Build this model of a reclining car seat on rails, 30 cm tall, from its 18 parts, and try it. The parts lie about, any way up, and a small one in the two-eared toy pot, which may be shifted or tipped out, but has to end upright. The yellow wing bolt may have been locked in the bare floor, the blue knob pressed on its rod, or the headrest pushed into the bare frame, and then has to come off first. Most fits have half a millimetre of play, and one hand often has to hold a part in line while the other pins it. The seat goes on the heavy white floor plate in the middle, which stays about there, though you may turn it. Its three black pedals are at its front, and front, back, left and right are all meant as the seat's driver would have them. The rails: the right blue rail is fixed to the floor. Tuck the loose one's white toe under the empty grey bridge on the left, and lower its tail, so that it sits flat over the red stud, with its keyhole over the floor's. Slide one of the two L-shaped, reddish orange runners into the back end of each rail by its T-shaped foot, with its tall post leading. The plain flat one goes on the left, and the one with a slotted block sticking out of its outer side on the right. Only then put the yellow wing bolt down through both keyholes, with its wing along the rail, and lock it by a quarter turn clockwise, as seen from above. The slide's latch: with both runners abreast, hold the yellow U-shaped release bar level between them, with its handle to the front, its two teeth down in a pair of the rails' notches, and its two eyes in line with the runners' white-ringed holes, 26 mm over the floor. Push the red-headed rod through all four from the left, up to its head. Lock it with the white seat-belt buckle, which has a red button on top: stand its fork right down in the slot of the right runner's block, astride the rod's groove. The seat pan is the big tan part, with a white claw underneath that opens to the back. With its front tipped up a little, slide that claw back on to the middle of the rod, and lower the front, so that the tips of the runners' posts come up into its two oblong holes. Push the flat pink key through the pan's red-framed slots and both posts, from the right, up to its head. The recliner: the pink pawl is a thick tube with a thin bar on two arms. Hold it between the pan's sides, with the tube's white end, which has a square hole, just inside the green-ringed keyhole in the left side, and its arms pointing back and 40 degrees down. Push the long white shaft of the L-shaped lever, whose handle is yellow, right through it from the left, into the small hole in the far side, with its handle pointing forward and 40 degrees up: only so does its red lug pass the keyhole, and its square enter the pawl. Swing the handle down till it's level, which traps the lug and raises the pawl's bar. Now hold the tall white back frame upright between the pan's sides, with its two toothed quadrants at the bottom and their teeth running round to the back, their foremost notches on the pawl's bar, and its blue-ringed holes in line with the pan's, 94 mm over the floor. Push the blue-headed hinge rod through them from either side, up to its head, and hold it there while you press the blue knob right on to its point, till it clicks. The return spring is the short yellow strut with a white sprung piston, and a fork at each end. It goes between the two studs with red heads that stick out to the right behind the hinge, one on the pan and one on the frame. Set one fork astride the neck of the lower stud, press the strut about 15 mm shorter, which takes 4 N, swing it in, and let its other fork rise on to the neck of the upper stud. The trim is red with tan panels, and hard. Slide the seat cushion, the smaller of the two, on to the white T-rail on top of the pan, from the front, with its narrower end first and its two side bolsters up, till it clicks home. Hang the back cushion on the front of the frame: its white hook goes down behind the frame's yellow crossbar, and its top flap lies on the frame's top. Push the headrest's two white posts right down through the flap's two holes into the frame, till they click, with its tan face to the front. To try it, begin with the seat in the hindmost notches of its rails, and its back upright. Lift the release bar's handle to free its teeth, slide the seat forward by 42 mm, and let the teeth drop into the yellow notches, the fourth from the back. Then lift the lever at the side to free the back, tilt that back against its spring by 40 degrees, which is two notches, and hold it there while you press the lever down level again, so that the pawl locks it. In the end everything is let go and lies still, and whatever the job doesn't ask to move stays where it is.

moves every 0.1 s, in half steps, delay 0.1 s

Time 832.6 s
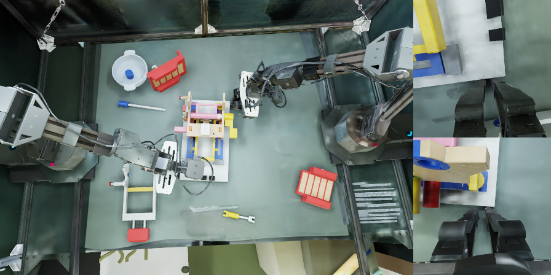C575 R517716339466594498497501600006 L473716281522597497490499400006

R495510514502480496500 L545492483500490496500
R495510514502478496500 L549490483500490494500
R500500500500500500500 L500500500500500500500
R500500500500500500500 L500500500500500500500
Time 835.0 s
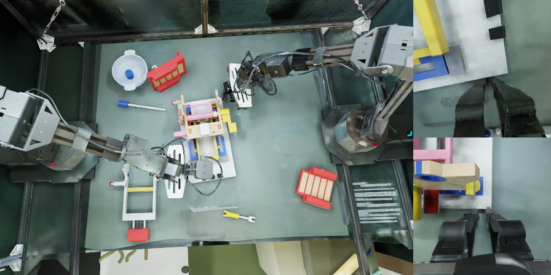C575 R509714344464593494484500599006 L478715279522598499503499400006

R502510502502486496500 L538484494500494492500
R506512500502488496500 L534484494500496492500
R510512499502490496500 L528484496500500494500
R510512497502492496500 L526484496498502494500
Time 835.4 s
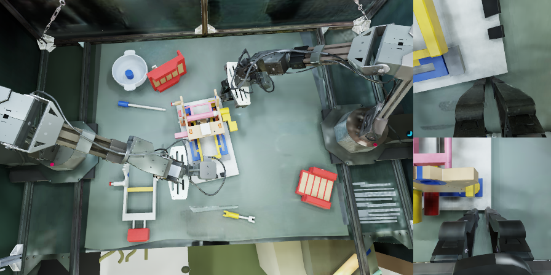C575 R508714344464593492481500598006 L480715278522598500505499400006

R512512497502492496500 L524484496498500494500
R512512497502492494500 L524484498499500492500
R512512497502494494500 L522484497499500492500
R512512495502494496500 L524484498499500492500
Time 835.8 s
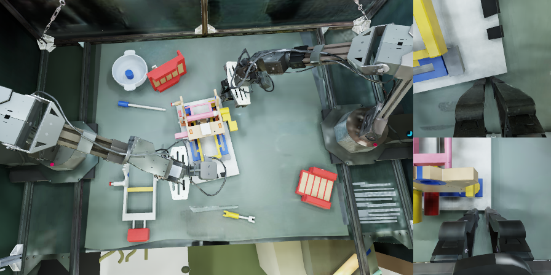C575 R508714344464593492480501598006 L481715278522598500506499400006

R512512495502494496500 L522484499498500494500
R514514497502494494500 L522484497499500492500
R514512497502494496500 L522484499499500492500
R512514495502494496500 L522484499500502494500
R512512495502494496500 L522484499499502492500
R514514495502494494500 L522484499498500494500
R514514495502492494500 L520484499498500494500
R514512495504492494500 L520484499500500492500
R512512495502494496500 L522484499500500492500
R514512495502494496500 L520484501500502494500
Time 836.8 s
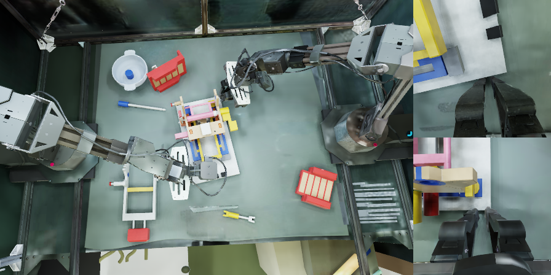C575 R508714345464593492480500598006 L481715278522598500506499400006

R512512495502492496500 L520484499498502494500
R514512495502494494500 L520486499498500494500
R518506495502494494500 L520484499498500494500
R520500495502494494500 L520484499498500494500
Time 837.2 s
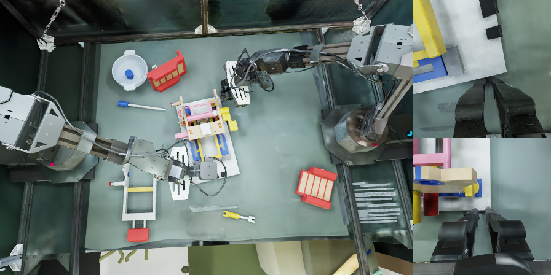C575 R508714345464593492481501598006 L481715278522598500505499400006

R524490498502492496500 L520484499498500494500
R528480500504492496500 L522484499498500494500
R538466502504494496500 L524484500498500494500
R550454505504494496500 L530484502500498494500
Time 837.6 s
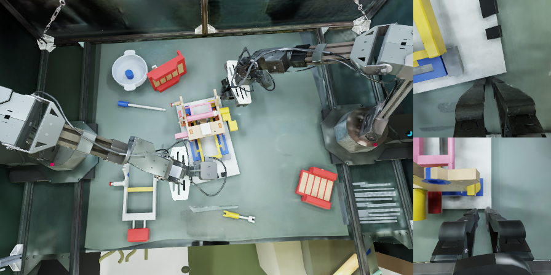C575 R509710344464593492479500598006 L481715278522598500506498400006

R556448507502494496500 L536484500500496492500
R556452507502496496500 L540482501499496492500
R546470505502496494500 L538482502499498492500
R542476503502494494500 L538482502498496494500
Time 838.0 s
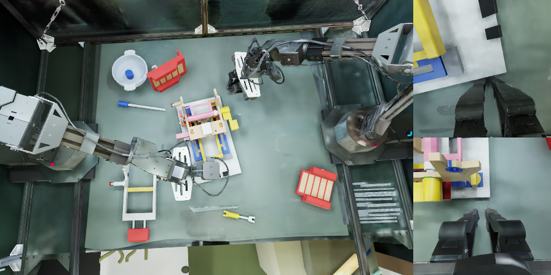C575 R514701346463593492480500598006 L483715277522598500507499400006

R540482501502494494500 L538482504500496494500
R540484501502494494500 L538480504500496492500
R532494500504494494500 L540480506499494492500
R526504500504494494500 L542480507499494492500
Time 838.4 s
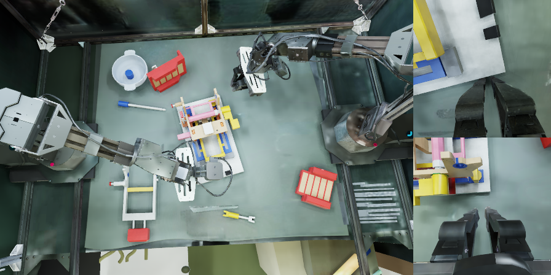C575 R517696347463593492480500598006 L485715277521598501509499400006

R524510498502494494500 L538480508499494492500
R522510497502494494500 L538480508499494492500
R522510497502494494500 L540480508500494492500
R524510500502494494500 L540480508500494492500
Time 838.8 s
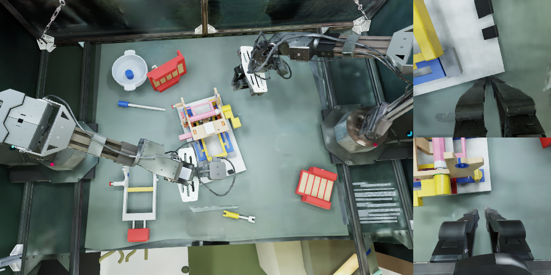C575 R517696347463593492480500598006 L487715277522598501511499401006

R522510497502494494500 L537480510500496492500
R522510497502494494500 L537480510500496492500
R522510499502494496500 L533482510498496494500
R522510497502494496500 L529480512498496494500
